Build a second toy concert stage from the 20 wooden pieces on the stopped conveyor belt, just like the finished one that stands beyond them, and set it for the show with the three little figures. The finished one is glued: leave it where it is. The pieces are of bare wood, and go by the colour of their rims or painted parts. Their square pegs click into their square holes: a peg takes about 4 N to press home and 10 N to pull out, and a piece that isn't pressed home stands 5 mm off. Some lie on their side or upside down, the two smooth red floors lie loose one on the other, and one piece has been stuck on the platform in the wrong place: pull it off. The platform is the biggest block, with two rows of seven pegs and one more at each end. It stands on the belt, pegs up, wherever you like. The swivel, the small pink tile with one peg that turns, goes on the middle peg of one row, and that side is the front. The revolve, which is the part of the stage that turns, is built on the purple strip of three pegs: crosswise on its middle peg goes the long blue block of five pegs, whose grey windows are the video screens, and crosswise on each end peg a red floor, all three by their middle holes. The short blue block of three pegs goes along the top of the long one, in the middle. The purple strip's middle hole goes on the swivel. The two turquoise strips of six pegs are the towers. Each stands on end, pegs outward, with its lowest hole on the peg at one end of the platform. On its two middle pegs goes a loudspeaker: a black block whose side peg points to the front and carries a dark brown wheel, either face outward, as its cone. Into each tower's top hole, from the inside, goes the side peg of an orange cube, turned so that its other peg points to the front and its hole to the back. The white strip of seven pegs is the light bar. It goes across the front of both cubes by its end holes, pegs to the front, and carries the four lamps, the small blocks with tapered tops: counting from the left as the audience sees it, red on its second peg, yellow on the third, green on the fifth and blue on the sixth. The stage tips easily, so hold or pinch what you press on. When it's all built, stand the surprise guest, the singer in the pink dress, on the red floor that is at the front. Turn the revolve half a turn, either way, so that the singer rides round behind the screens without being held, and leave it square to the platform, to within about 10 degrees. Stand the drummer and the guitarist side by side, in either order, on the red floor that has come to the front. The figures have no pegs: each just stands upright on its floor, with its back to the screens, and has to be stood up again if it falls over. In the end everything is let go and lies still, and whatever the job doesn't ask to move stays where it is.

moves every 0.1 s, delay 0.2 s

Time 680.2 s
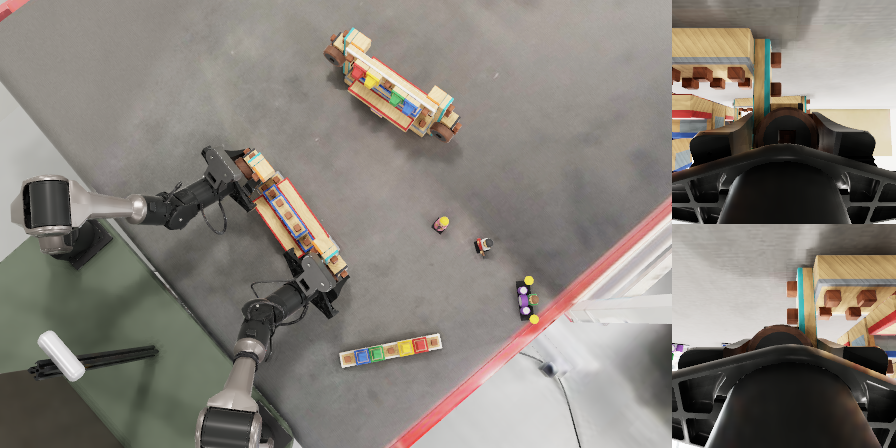C582 R500852276561563548438500578058 L455851332567549556436500577059

R498500500 L495499504
L496499503
L497499502
L498499502
L499499502
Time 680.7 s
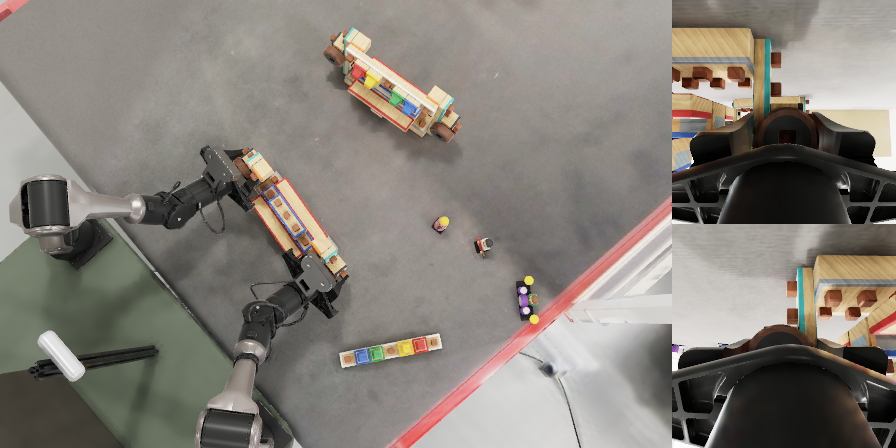C582 R499852276559564549436500577058 L454851333567549556436500576059

L500499502
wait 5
R501500499500500500515 L500501500500500500515
R500500500500500500515 L499502499500501501515
R501500499500500500510 L499503498500501501510
R501502499 L500506496
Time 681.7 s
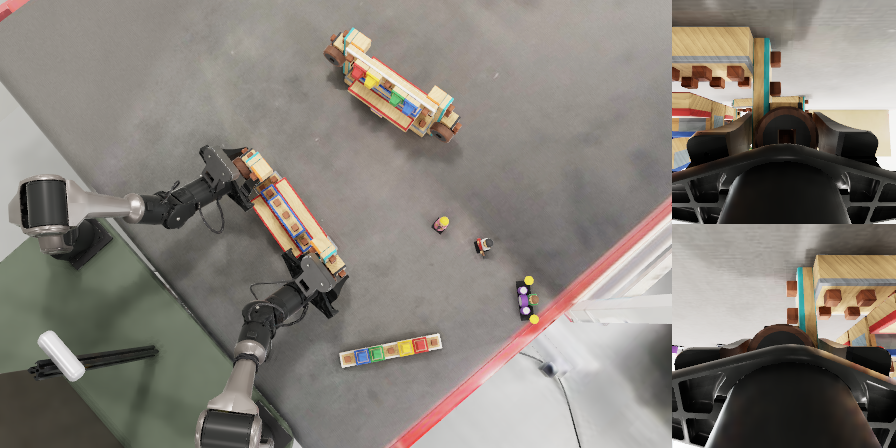C582 R499851277559564550436499577071 L454850333567548557435500576072

R495502494 L497502492
R488503489 L493496488498501502500
R479503481 L487486483498501503500
R474503475 L481483479497501504500
R476495477503502500500 L480482474496504504500
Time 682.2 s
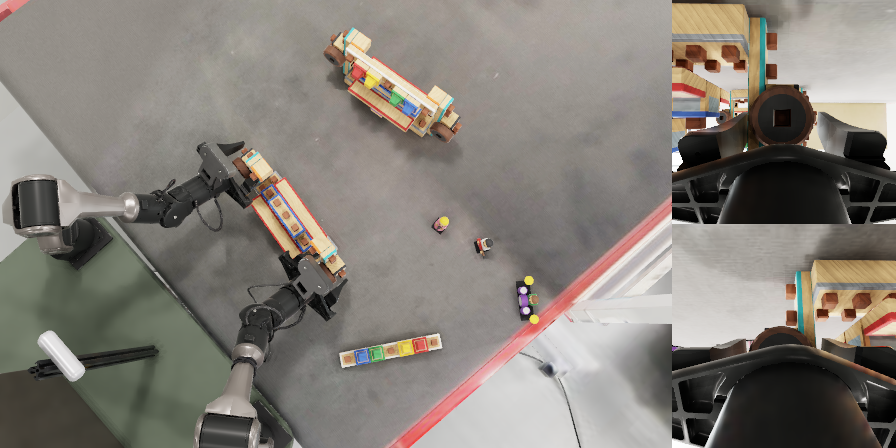C582 R495852274558564551435499576071 L453843333567545558434501575072

R480488482506501501500 L481483470495506504500
R485486486507501501500 L485488470495508503500
R493476496512500502500 L493492466494513501500
R499467505516499503500 L500495461492519498500
R500460512519496503500 L503495454490524497500
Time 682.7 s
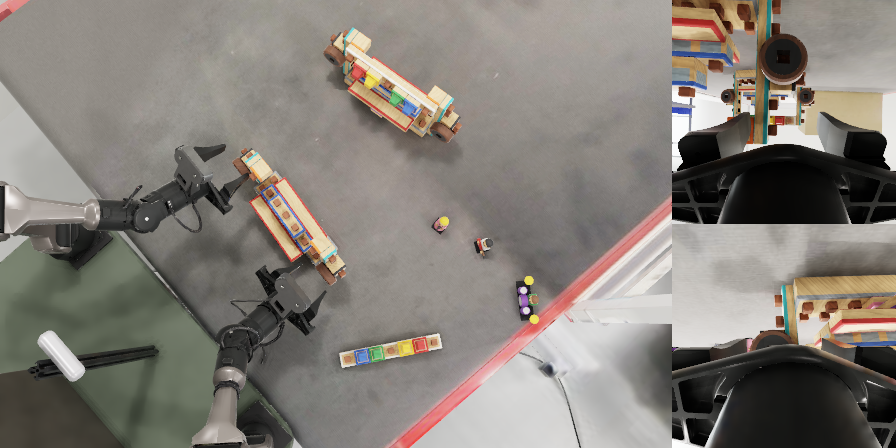C582 R486846268555560558434490574071 L445828327571543557436504577072

R498458515519494504500 L502495451489526497500
R496459514518492504500 L496498452489526501500
R495459513517492505500 L490502454489525504500
R496469511513494503500 L491509463492520506500
R494469510512493503500 L486511464491519508500
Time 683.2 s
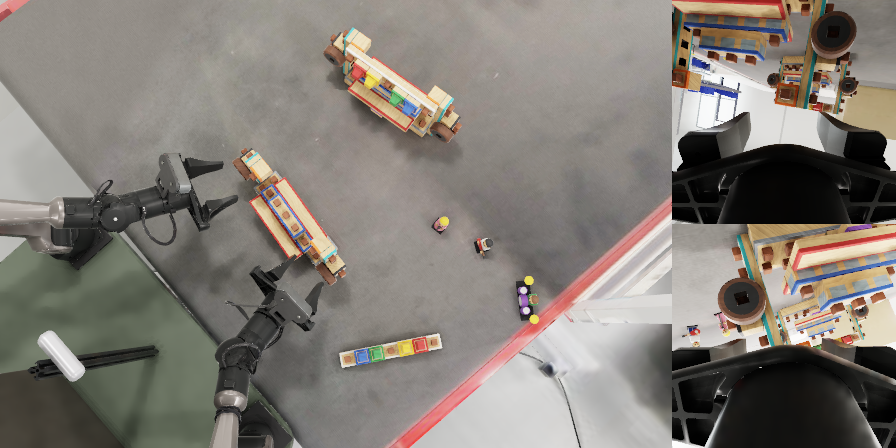C582 R484828274546544577430465562071 L444817312588538529462518591072

R493465510513492504500 L480510464491520509500
R494469509511493504500 L482512469491518509500
R493467507510491504500 L476516472491517512500
R491465505509490505500 L469520473490516515500
R492469504508491505500 L470523475490514517500
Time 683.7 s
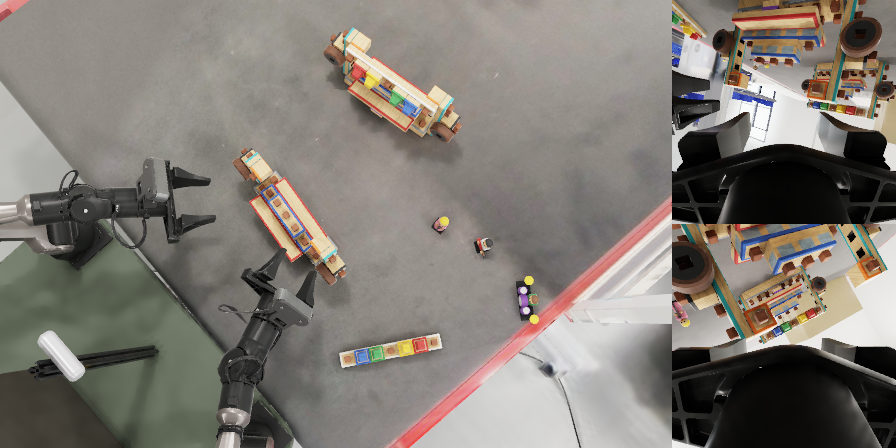C582 R480816277534533588427451547071 L437812304591540510480522596072

R495480498501491506500 L468530482490509521500
R499491492494492508500 L466533489489504523500
R501496491492493508500 L471531493490501522500
R509504489490497507500 L471530497490498522500
R518512488489501507500 L469530502490496523500
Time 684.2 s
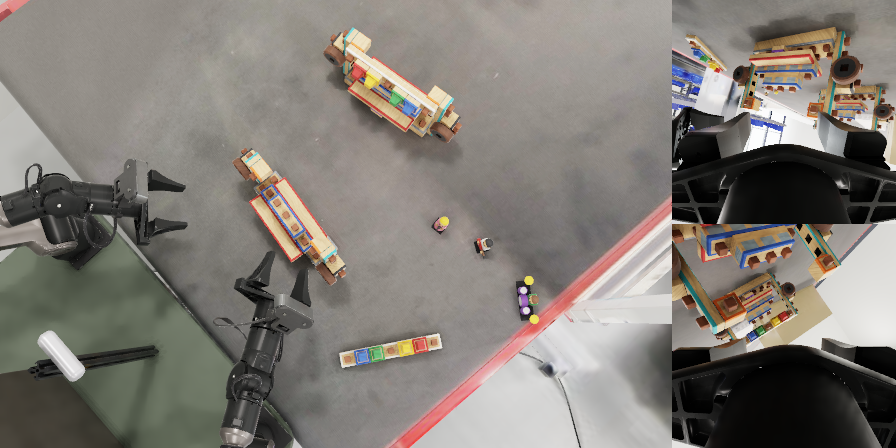C582 R476808274517537591425444536071 L422817302582557503483520596072

R518511492491502506500 L475526500490496519500
R521516491491506505500 L475526501490495519500
R525522490489508505500 L473526502489493520500
R524521491490509505500 L476524501489493518500
R526524490489510505500 L475524501489492518500
